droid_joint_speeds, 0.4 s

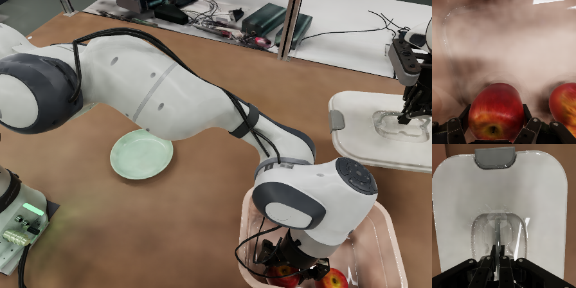R joints 28 -2 -9 -126 0 123 -83, 493 -360 241, 0 0 -100, 98 22 0, 8. L joints -60 59 -31 -70 17 116 -93, 95 -187 41, -21 7 -97, 11 -99 -10, 75. Camera -102 -99 733, 57 22 -79, 36 -93 0

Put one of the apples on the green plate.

[0.00, 0.00, 0.00, 0.00, 0.00, 0.00, 0.00, 1.00, -0.01, -0.15, -0.04, 0.36, -0.07, -0.48, 0.05, 0.60]
